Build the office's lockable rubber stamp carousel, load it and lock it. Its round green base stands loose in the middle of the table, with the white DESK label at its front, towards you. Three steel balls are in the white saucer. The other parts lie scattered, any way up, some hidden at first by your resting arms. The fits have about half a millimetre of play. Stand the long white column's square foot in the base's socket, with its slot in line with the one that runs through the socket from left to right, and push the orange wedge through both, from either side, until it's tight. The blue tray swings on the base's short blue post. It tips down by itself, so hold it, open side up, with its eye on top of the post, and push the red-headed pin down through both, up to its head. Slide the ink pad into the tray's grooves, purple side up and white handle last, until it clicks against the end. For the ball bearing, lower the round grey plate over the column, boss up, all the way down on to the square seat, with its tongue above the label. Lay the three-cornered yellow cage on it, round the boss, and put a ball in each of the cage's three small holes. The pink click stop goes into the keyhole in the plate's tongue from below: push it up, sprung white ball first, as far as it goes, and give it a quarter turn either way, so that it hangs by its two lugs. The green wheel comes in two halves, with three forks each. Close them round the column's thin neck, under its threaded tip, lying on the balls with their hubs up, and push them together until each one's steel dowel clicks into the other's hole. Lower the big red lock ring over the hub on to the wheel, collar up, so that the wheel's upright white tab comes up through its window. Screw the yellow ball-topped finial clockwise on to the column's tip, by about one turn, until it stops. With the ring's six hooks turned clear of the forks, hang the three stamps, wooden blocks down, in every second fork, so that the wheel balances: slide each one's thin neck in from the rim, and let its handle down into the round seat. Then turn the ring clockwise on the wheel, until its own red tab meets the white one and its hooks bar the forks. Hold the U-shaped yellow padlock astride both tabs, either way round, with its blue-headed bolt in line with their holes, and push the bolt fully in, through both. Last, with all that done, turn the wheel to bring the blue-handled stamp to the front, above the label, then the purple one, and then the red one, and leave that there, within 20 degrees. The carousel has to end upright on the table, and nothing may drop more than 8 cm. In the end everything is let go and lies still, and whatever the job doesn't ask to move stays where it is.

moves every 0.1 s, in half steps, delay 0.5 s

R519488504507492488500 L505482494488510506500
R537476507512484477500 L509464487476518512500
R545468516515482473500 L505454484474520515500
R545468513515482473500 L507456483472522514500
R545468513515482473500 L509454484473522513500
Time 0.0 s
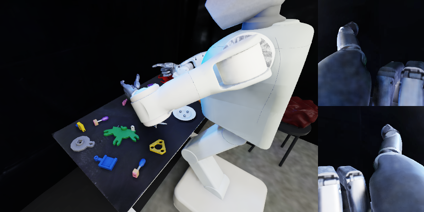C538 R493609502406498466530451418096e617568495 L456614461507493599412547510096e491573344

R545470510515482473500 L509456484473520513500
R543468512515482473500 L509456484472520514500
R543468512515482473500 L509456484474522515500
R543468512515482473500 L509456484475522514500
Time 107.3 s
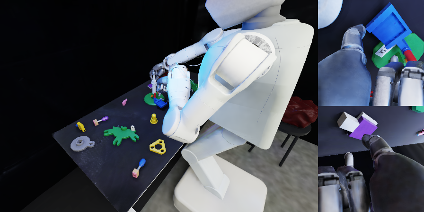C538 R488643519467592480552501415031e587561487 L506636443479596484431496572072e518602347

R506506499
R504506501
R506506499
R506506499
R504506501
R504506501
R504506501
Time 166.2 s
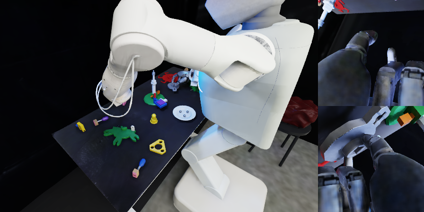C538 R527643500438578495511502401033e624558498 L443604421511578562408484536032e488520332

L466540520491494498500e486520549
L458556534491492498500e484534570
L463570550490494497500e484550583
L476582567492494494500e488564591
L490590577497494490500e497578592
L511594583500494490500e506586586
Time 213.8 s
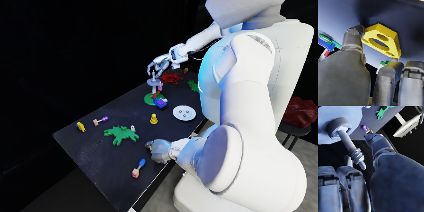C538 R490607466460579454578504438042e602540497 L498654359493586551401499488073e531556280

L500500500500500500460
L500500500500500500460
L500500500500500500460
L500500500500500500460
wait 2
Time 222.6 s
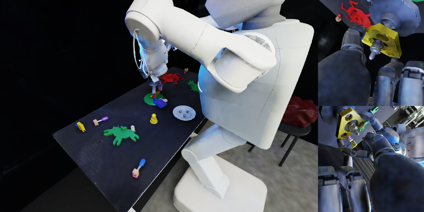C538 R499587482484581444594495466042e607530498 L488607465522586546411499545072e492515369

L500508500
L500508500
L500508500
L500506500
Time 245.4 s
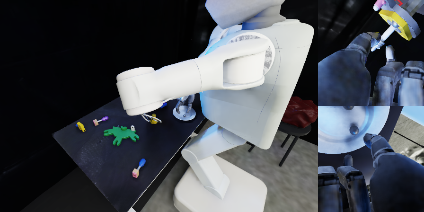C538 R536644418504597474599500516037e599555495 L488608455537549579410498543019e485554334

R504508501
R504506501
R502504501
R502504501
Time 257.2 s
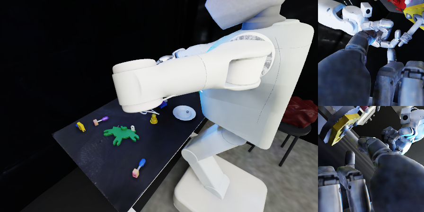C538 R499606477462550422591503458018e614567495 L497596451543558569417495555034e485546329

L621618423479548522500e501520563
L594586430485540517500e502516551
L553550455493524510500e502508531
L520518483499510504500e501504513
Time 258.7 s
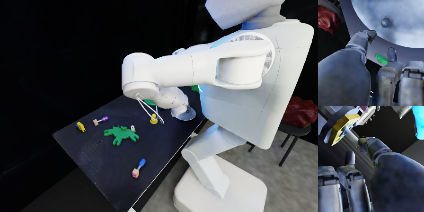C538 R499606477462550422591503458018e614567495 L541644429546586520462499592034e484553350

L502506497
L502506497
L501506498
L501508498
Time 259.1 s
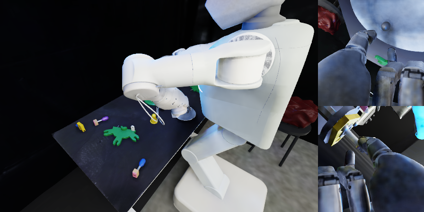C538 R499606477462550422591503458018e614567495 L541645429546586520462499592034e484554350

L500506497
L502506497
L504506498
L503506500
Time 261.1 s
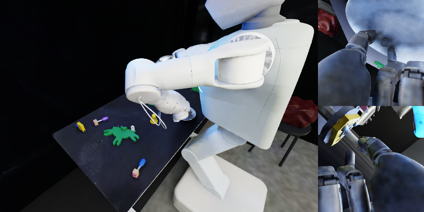C538 R499606477462550422591503458018e614567495 L544651428546587520462499592034e485558353

hold
hold
hold
L500502500
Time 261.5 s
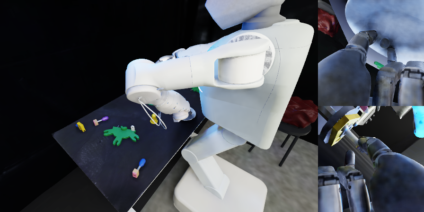C538 R499606477462550422591502458018e614567495 L544652428546586520462499592029e486558353

L500504500
L501502498500500500475
L500500500500500500475
L500500500500500500490
L500500500500500500490
L500500500502500501490
hold
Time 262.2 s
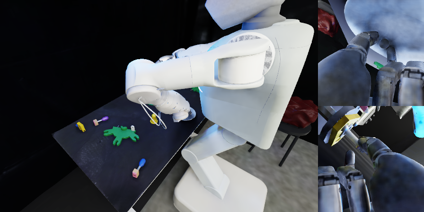C538 R499607477462550422591502458018e614567495 L544652428546586520462499592019e486559353

hold
hold
hold
L499472502
L495444504
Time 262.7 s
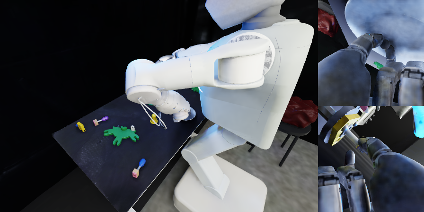C538 R499607477462550422591502458018e614567495 L544652428546587520462499592013e485558353

L470434520501496498490
L450432535502494494490
L439430542504494495490
L435430544504494495490
L435430544505494494490
L434428546505494494490
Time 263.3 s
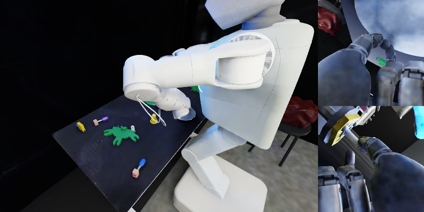C538 R499607477462550422591502458018e614567495 L543644429546586520461499592013e484554351

L434430546505494494490
L437430546505494494490
L437430546504494495490
L437428546504494495490
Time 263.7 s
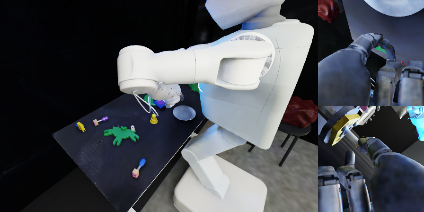C538 R499607477462550422591502458018e614567495 L530630437549583524457499590013e483545345

L437428546505494494490
L437430546505494494490
L438430544505494494490
L438430544505496494490
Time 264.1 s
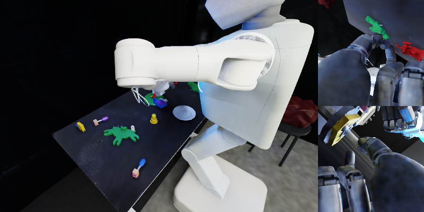C538 R499607477462550422591502458018e614567495 L516614447552580529453498588013e483540343

L439430547503496492490
L439430547503494492490
L440430545504494495490
L440430545504496495490
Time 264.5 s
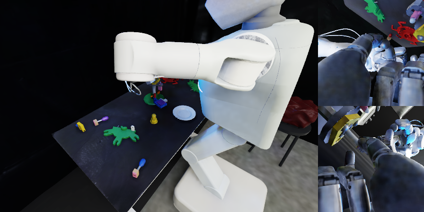C538 R499607477462550422591502458018e614567495 L502599457554577534449498586013e483536344

L468458526
L497490508
hold
hold
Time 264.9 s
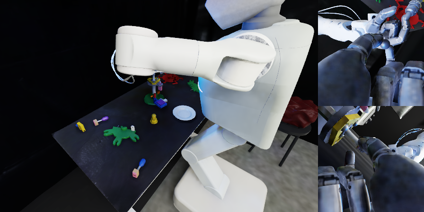C538 R499607477462550422591502458018e614567495 L488584467557573539445498583013e483533349

hold
L483522480501498498491e498502489
L442568433e497506470
L419598391500498497491e498510456
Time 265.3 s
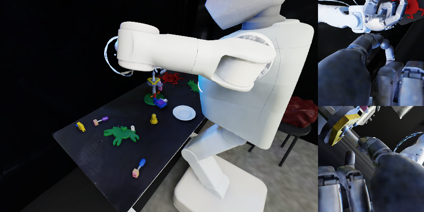C538 R499607477462550422591502458018e614567495 L483577471558571541444498583013e484532353

L437580404e497508463
L474532458e499502484
L496504492
hold
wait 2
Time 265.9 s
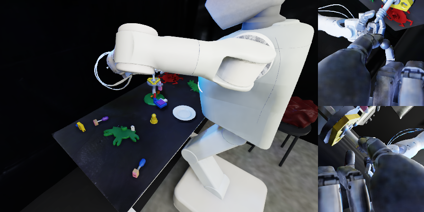C538 R499607477462550422591502458018e614567495 L472592456558570541443499582013e483533348

L509520524e499510524
L543568574500500503491e502532576
L581602609e510552611
L578584590500504500491e516548593
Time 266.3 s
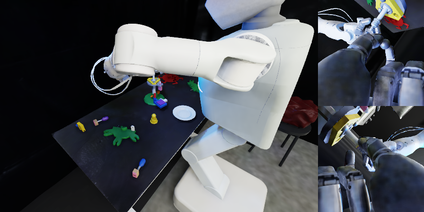C538 R499607477462550422591502458018e614567495 L470594453558570541443499582013e483534348

L540536540e509524541
L508506509
hold
hold
hold
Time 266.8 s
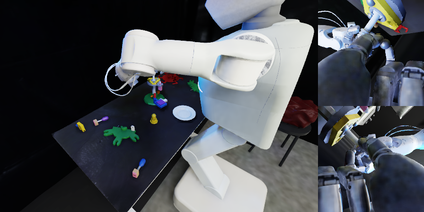C538 R499607477462550422591502458018e614567495 L480608468557571541443498582013e484539360

L500504500
L501508498
L503508500
L502506501
L502506501
L501508498
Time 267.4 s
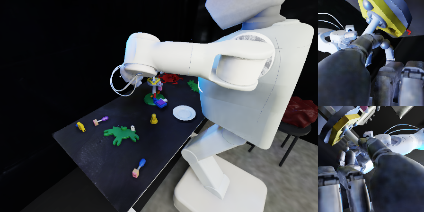C538 R499607477462550422591502458018e614567495 L483611471558570541444498583013e485542365

L501508498e499518494
L500508500e499520494
L498508499
L500506500
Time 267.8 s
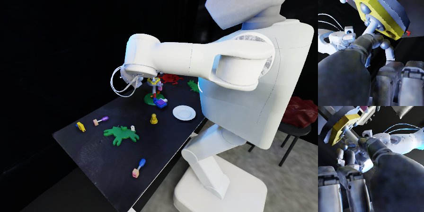C538 R499607477462550422591502458018e614567495 L483612471558570541444498583013e485543365

L500506500
L502508501
L500504500
L500500500
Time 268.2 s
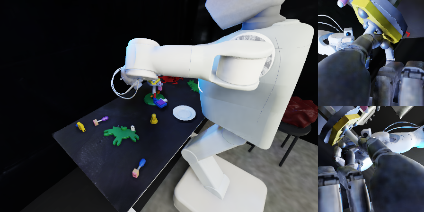C538 R499607477462550422591502458018e614567495 L483614471558570541444498583013e485546364

hold
hold
hold
L500502500500500500514
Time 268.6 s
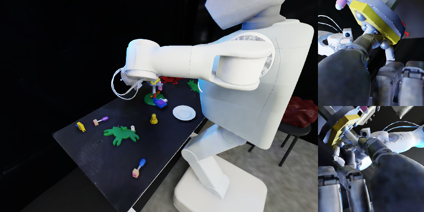C538 R499607477462550422591502458018e614567495 L483615471558570541444498583013e486546365

L500500500500500500512
L500500500500500500509
hold
hold
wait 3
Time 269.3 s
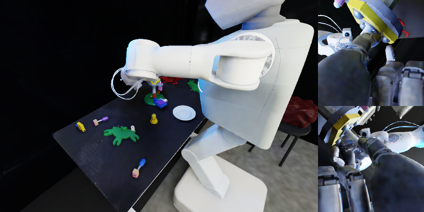C538 R499607477462550422591502458018e614567495 L482615471558570542444498582018e486546365

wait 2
L492484494
L482466487
L472456477499496502506
L472454470499492502506
L468450449496482505519
L464448431494474505517
L461444424492470507524
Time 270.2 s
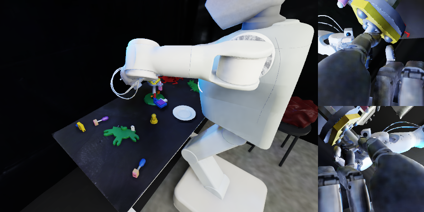C538 R499607477462550422591502458018e614567495 L482613470558570541444498583019e485545363

L463444426492470507517
L476466458498484503509
L490490490
hold
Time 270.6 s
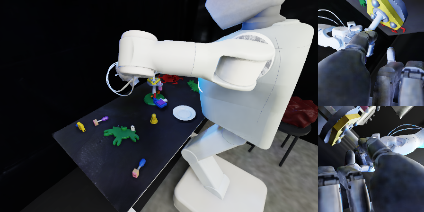C538 R499607477462550422591502458018e614567495 L477603461553573543437500578035e484537352

hold
hold
R500486500500500500519
R500474500500500500519
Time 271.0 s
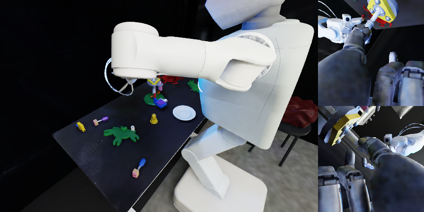C538 R499607477462550422591502458018e614567495 L472595450544576548426501567055e484530337

R500470500500500500529
R500470500500500500521
R500482500500500500511
R500496500
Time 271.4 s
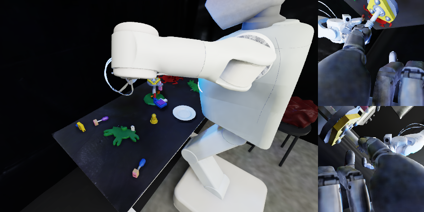C538 R499606477462550422591502458022e615567495 L472595450544576548426501567055e484530337

hold
hold
L477520478500492500500e501508486
L418578413499474502500e504532451
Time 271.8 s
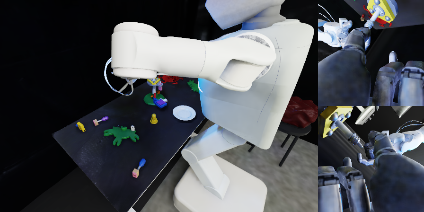C538 R499601477462550422591502458054e616565496 L471595450544576548426501567055e484531337

L367646323495456504500e516556410
L363688244485446507500e532562385
L429614334489468505500e524534431
L456604319486470505500e531526434
L464620265481466509500e545526419
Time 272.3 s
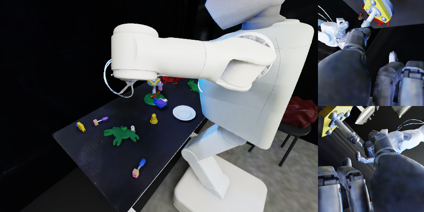C538 R499600477462550422591502458055e616565496 L467599445541576550422500563055e485532334

L485598301482474504500e538518434
L498534424493492502500e516506475
L501506486
hold
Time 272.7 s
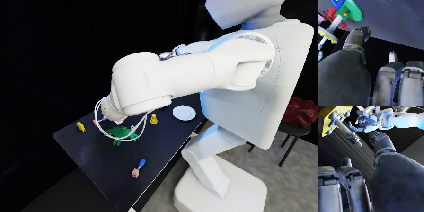C538 R499600477462550422591502458055e616565496 L445628405522581554407500538055e490542317

hold
hold
R503502502501500498500e502498501
R507512508506502495500e506490505
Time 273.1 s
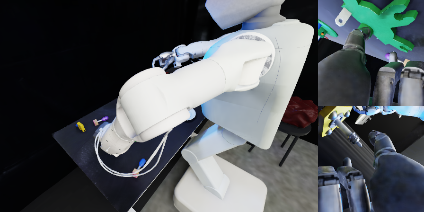C538 R499600477462550422591502458055e616565496 L442643375512586549403499525055e495545306

R514526518514506491500e511480508
R523536529521510488500e519470511
R536546542528512486500e526464512
R548552553531514481500e533458512
R562556565533518479500e539454511
R574558574533522479500e546452509
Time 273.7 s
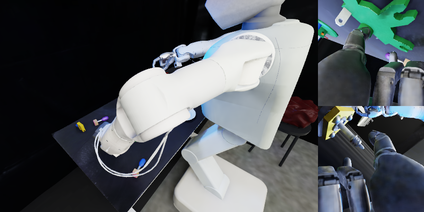C538 R500603478463554424590501457055e617563497 L442643375512586549403499525055e495545306

R589556582533526479500e551452505
R600552583530528480500e556454501
R611548579527530480500e560458497
R620544570523534482500e563464492
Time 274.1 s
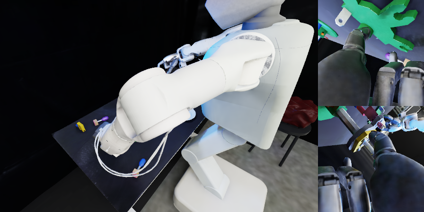C538 R509613487465573441585499448055e623555499 L442643375512587549403499525055e495545306

R621538559519536484500e564470487
R619536545514534488500e562478483
R612532530512534491500e560486479
R604528514508532493500e557492480
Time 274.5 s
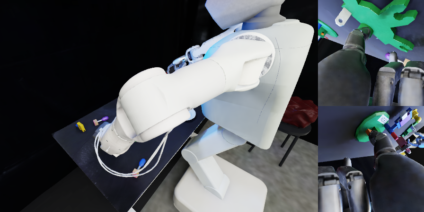C538 R529626504469589466574500432055e634546500 L442643375512587549403499525055e495545306

R590526499502530497500e551498478
R574522490500528497500e544502480
R561518485498524499500e536504482
R545514483498520499500e529506484
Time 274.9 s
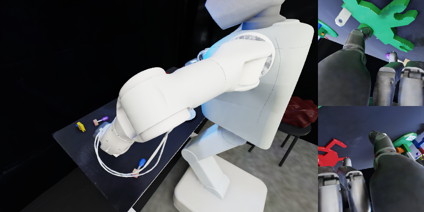C538 R554635514474595485554502416055e647540497 L442643375512587549403499525055e495545306

R531512485498514499500e521506488
R517506490499508502500e512504494
R505500496e505500496
hold
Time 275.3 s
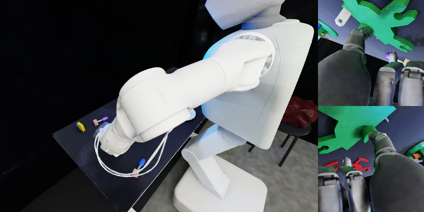C538 R573641514475597492534501406055e657539493 L442643375512587549403499525055e495545306

hold
hold
hold
R502502501 L501502498
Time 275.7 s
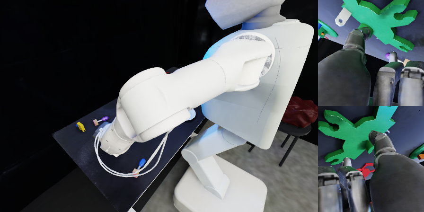C538 R579643511475597493525500403055e661540490 L442643375512587549403499525055e495545306

R503504502 L501504498
R503506502 L501506498
R503506502 L502506497
R504506501 L502506497
R504506501 L502506497
R504506501 L502506497
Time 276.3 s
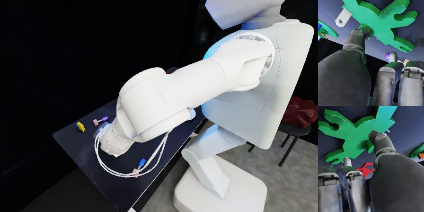C538 R579643511474596494525500403055e661540490 L442643375512587549403499525055e495545306

R504506501 L502506497
R503504502 L502506497
R503504502e488492506 L502506497
R504506501e484492508 L501506496
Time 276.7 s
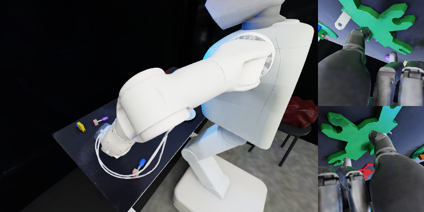C538 R580645512474596494525500403055e660540491 L442645374512587549403499525055e495545306

R503504502 L501506496
R502504501 L501504498
R502506501 L501504498
R502506501 L501506498
